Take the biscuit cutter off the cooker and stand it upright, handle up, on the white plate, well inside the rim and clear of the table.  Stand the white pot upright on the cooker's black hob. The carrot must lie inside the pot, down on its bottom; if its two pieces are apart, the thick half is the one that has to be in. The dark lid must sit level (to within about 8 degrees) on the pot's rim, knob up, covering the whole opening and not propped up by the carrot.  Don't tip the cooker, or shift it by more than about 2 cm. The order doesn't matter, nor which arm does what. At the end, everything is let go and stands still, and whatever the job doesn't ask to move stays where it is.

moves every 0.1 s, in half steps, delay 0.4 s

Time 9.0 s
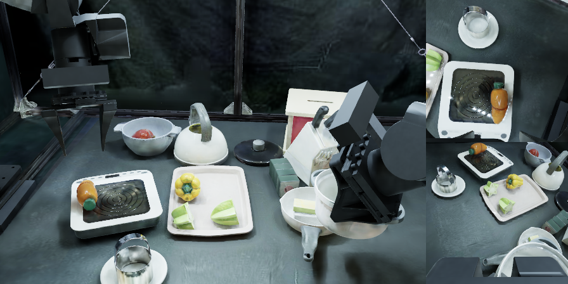C528 R541588364438563547547481586007 L443589408511591459406496466061

R496482500 L488504497
R496482500 L490502499
R496484500 L496500500
R498488500
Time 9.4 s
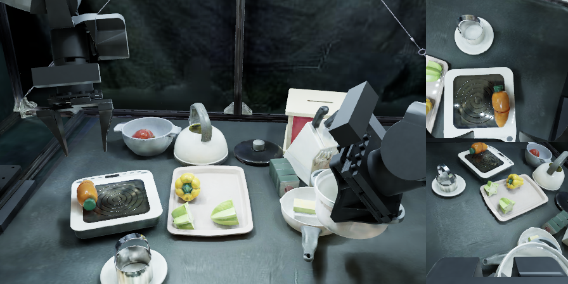C528 R541588364438563547546481587007 L444589407511589456403501477061

R496492498
R496494498
R496496498
R496496496
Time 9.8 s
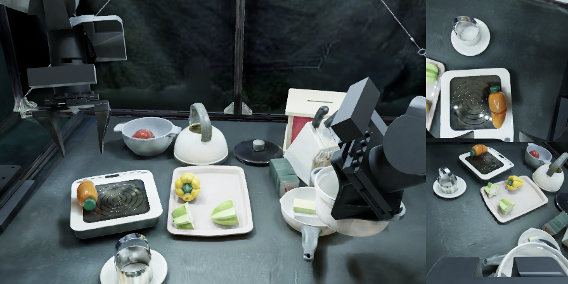C528 R541587364438563546546481587007 L443589407510589456402500478061

R498496496
R498498496
hold
hold
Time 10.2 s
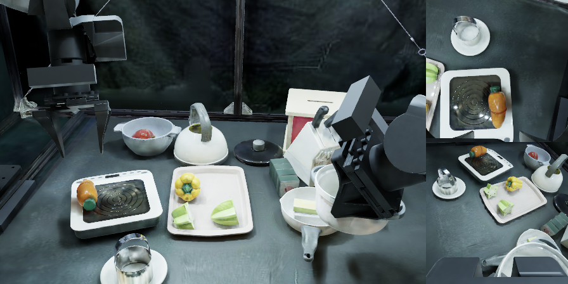C528 R541587364437562547546481587007 L443589407510589455402500478061

hold
L499528486500490500500
L500556470500482500500
L500576460500482504500
L497580456499484510500
L498568464501486510492
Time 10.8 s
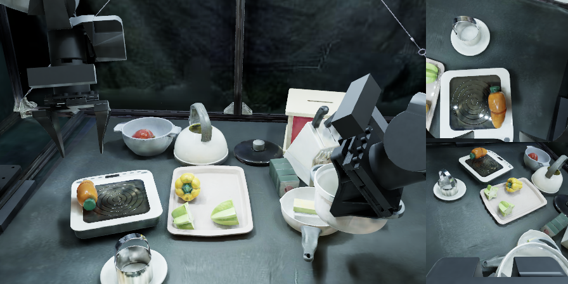C528 R541586364437562547546482587007 L443589407511589456403500477061

L496560472501490510492
L499536486502492508482
L502516498504494506485
L506504502504496502477
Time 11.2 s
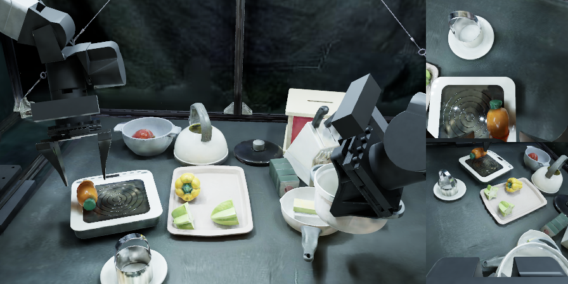C528 R541586364437562547546482587007 L444601401516588455404503472058

L506504502504498502487
R473500510500492500494 L506504502504500500468
R445498519500484500494 L506504502504500500471
R416500535504472498494 L520460503504502494472
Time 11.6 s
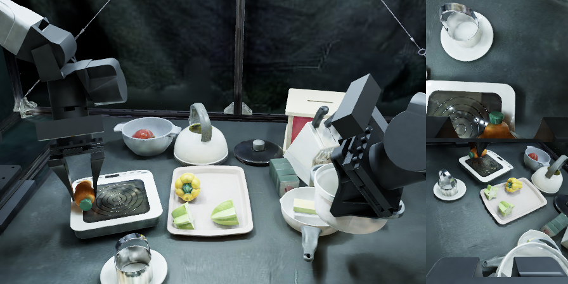C528 R541586364437562547546482587007 L443606398515588456405500468033

R405506550509462489494 L532418504503502486473
R401516550513452485494 L531398508503490484473
R397524546517446481494 L529398514503480482490
R392526536515442481494 L507418522502456492490
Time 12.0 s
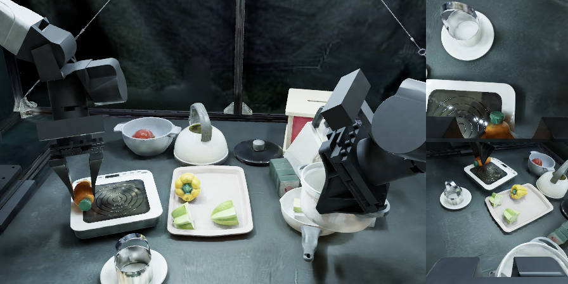C528 R533584365432559543546488588007 L443606398514589456406499467028

R386522531513440485494 L498432526500438496490
R384518529509440489494 L494434534500424498490
R381518527508440492494 L490434537500416500490
R381518525508442492494 L490434539500412500490
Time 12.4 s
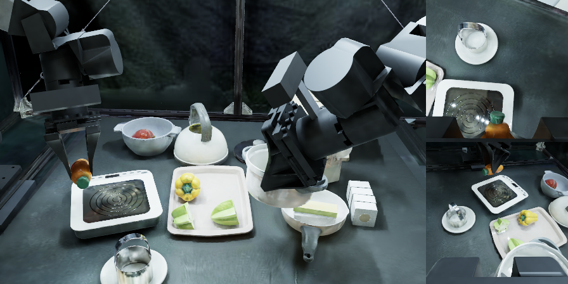C528 R515582375426558534533486594007 L443594399519588457407501463028

R377518523506442494494 L488436539500412500490
R379524519506442496494 L488436541500410500490
R379530517504442496494 L488436541500410500490
R380540509504442496494 L490434541500412498490
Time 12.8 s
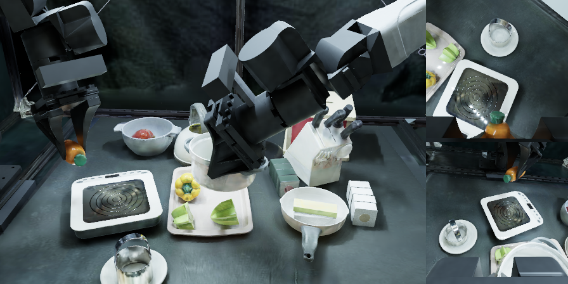C528 R495582382421559519511483598007 L440586403532589466426501433028

R380546503504442498494 L492434541500414496490
R400546496504448500494 L500448530502438494490
R417544491502456500494 L505466520502462494490
R451534489502468500494 L507478512502480496490
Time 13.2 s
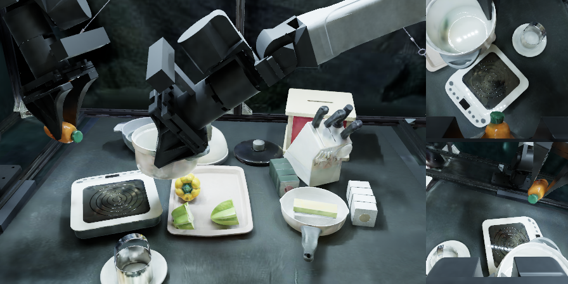C528 R474582389420559502489481598007 L436578407540590482461499408028

R473524490500478502494 L507480510502490496490
R492522492500486500494 L508480508504494494490
R496522498500490500494 L508480508504496494490
R498530500500492498494 L506484506504498496490
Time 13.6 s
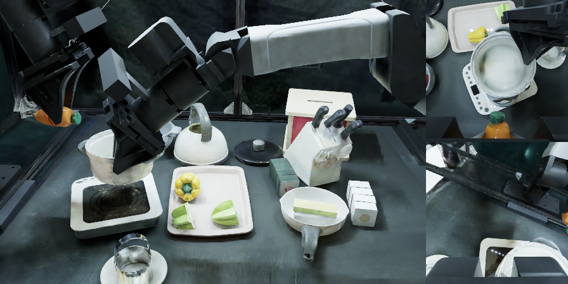C528 R458587390422561486469480593007 L435573410543590493488498401028

R498530502500494496494 L504490504
R500534502500496494494 L502496502
R500530502
R502518502
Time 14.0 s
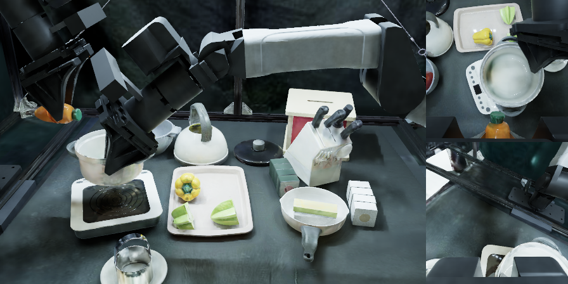C528 R456586389421559482464480591007 L436572411545589495491499400028

hold
R500492500
R500492500
R500492500
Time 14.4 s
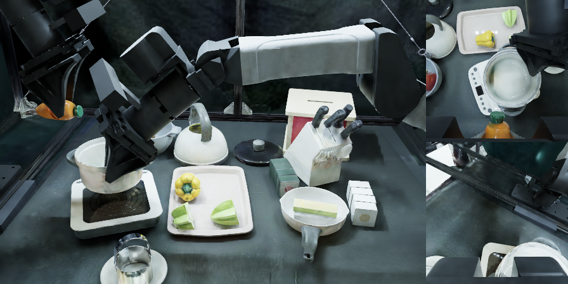C528 R456590389423560480462481590007 L436571412545589496492500400028

R498490500
R498490500
R498490500
R500492500
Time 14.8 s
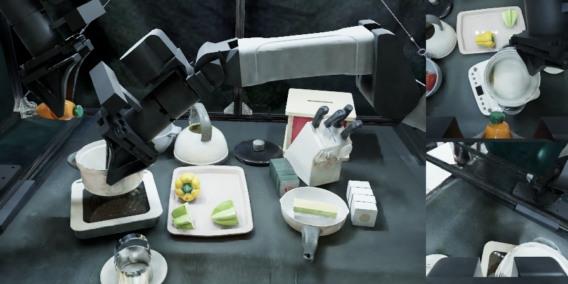C528 R457591389423561480461481590007 L436571412545589496492500400028

hold
hold
hold
R500532498500500498494
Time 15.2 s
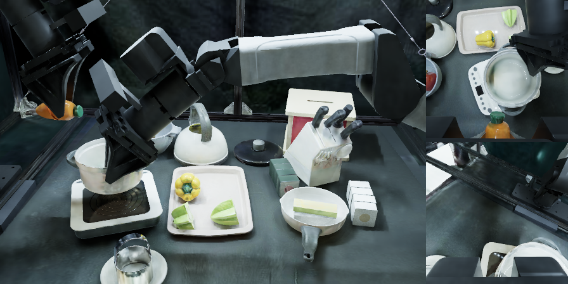C528 R456590389423561480461481590007 L436571412545589496492500400028

R498568496500500494494
R502578496500500492494
R504578498499500490494
R506574498499500490494
R506570498500500492494
R502552498500500494494
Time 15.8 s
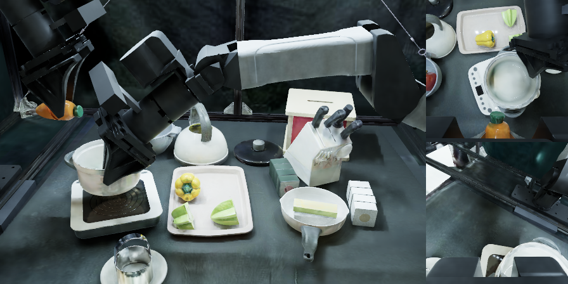C528 R455591389422559480462480590007 L436571412545589496492500400028

R502534498500500496494
R502526498500500496516
R502526498500500496516
R502526498500500496534
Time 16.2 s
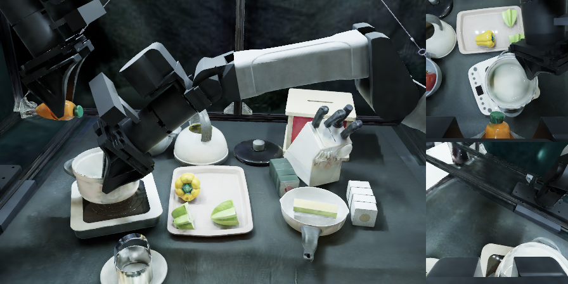C528 R454595389422559480462480590007 L436571412545589496492500400028

R502524498500500496516
R502468500500500502512
R504410502501500510500
R516388499501500510500
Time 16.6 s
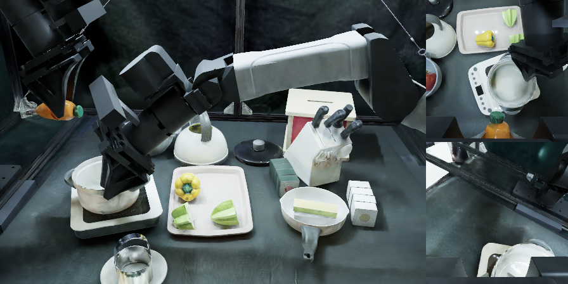C528 R454596389422559480462480590028 L436571412545589496492500400028

R528370498501500510500
R563374484501500510508
R594396470500500508508
R622432457500502502507
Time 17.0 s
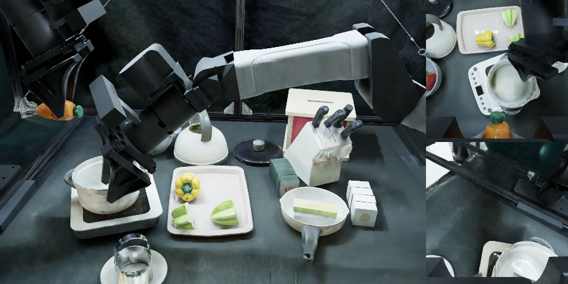C528 R456595389423560480461481590042 L436571412545589496492500400028

R631462446
R636478434500500494507
R638480434498500494505
R619476447498502498505
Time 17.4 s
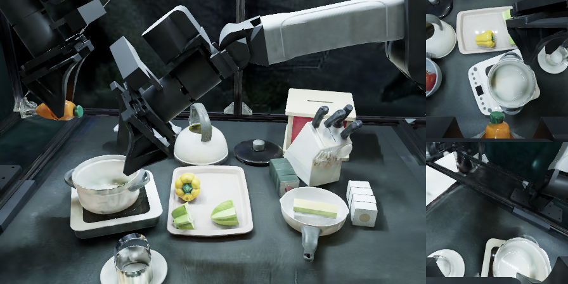C528 R466580389421558480462479590051 L436571412545589496492500400028

R600472460498504500500
R561478474
R533488486
R517496491
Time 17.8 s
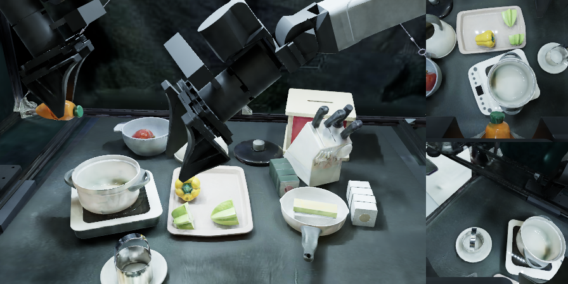C528 R487578380423561479460480590057 L436571412545589496492500400028

R515498491
R514494491
R513494489
R512492491
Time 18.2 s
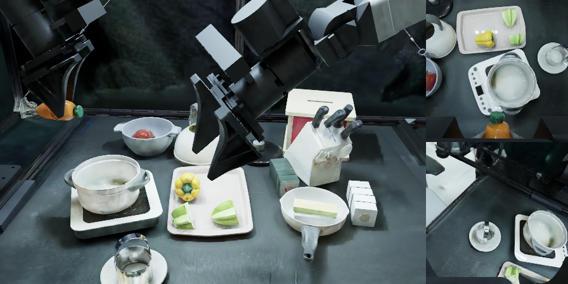C528 R495575377423561480461480590058 L436571412545589496492500400028

R506492494
R502492498
hold
hold
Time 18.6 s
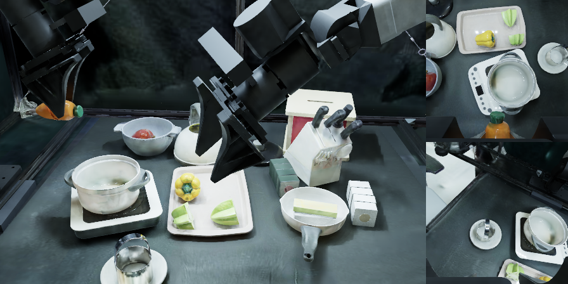C528 R496576376423561481462481590058 L436571412545589496492500400028

hold
L519524485498500504490
L538550472498502508490
L566570456498500508490
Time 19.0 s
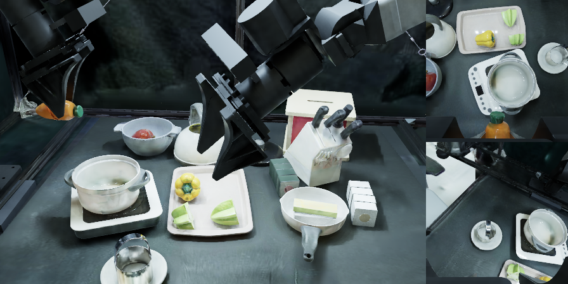C528 R497575376423560480462481590058 L436571412545589496492500400028

L571588450499494512490
L562598456499490512490
L548604467499488510490
L515614485501488510490
L494620496501490510490
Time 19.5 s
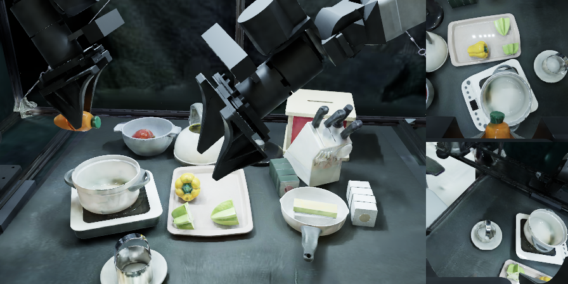C528 R497575376423560480462481590058 L446576407546589494487500401028

L476614503501492512490
L472602504501494512490
L474582502501494510490
L476568501501496510490
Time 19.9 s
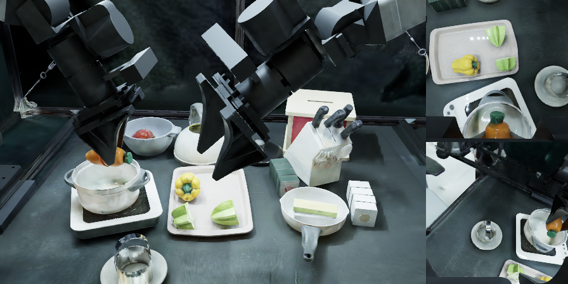C528 R497575376423560480462481590058 L458590401547588495489500401028

L486536501500496504514
L498512500500496498500
L498504500498496498515
L494506498
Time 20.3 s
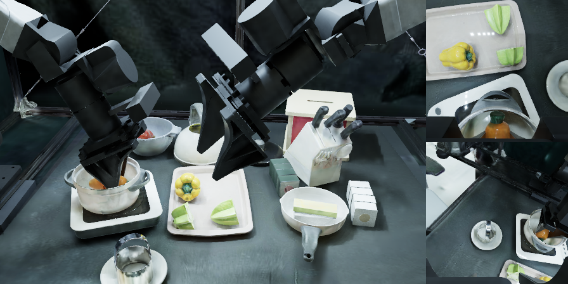C528 R497575376423560480462481590058 L457603402545589496490500400028

L496476498498498498500
L500444498
L504404498498498494500
L518374497497498486500
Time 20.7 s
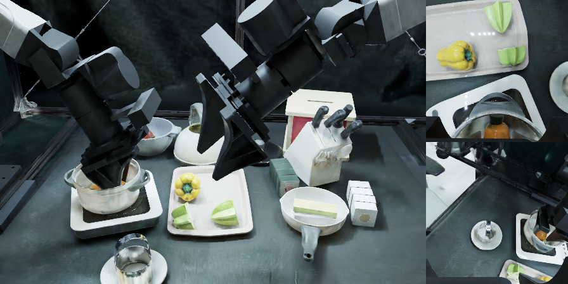C528 R497575376423560480462481590058 L457605402545589496491500400042

L535374518499492482500
L550386539499488482500
L570428568501480482500
L585466585501478482500
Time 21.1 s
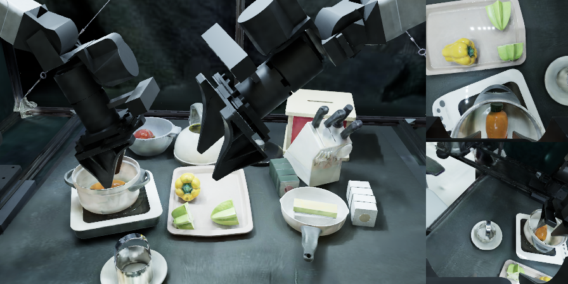C528 R497575376423560480462481590058 L455596402541591496491500400042

L588500593501476486500
L588508595501478486500
L592504593501478484500
L594502593501478482500
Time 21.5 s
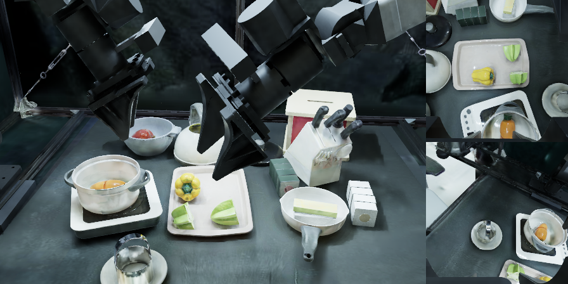C528 R497575376423560480462481590058 L465578409552585501500501400042

L594500593499478482506
L592502593499476482506
L595512588499474482500
L597524584497472482500
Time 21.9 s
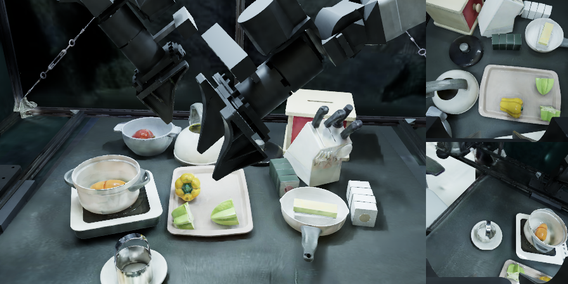C528 R497575376423560480462481590058 L481579426559580512515503401042

L592554571494480498500
L586578563491486513500
L571582546491492517500
L552578531491494517500
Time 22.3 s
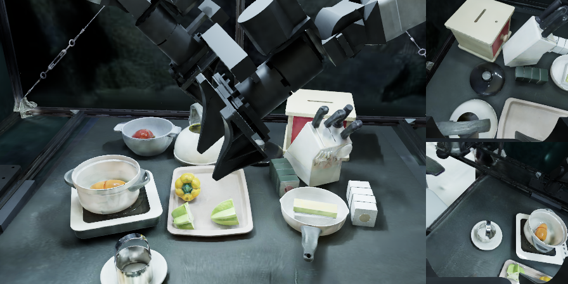C528 R497575376423560480462481590058 L498579442566572521528502404049

L527546516494496508500
L515520511
L504504508
L504502506
